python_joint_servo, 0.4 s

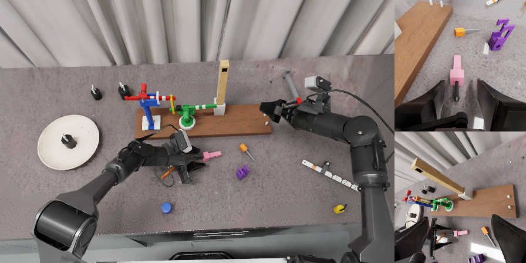R joints -8 78 -75 49 59 -17, 373 -206 229, 62 54 -57, 13 -79 -60, 90. L joints -23 101 -59 -73 40 104, 321 1 30, 19 -75 -64, -96 -26 3, 45. Camera 2 9 852, 45 -1 -89, -3 -100 0
right.servo_j([-0.132, 1.369, -1.312, 0.862, 1.027, -0.298])
right.gripper.move(0.090)
left.servo_j([-0.394, 1.760, -1.027, -1.272, 0.698, 1.819])
left.gripper.move(0.045)

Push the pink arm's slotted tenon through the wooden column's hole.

left.servo_j([-0.423, 1.798, -1.056, -1.310, 0.661, 1.861])
left.gripper.move(0.046)
